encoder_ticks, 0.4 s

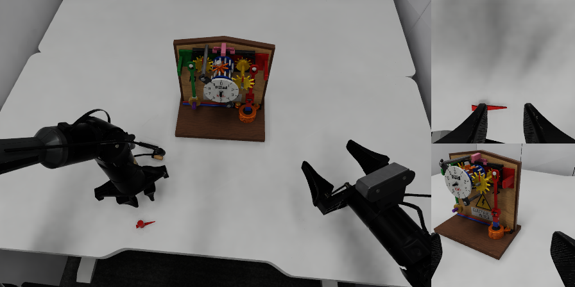R joints -14 70 -10 -55 -58 27, 285 -219 219, 84 51 -17, 52 -85 -1, 90. L joints -30 99 -52 -9 47 -49, 232 138 64, -8 -12 -99, 41 -91 8, 29. Camera 16 -43 702, 50 5 -87, 10 -99 0
1894,2844,1934,1424,1386,2353,90,1706,3172,1460,1946,2581,1495,29

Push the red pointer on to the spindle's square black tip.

1894,2844,1934,1424,1386,2353,90,1707,3203,1493,1900,2626,1550,29
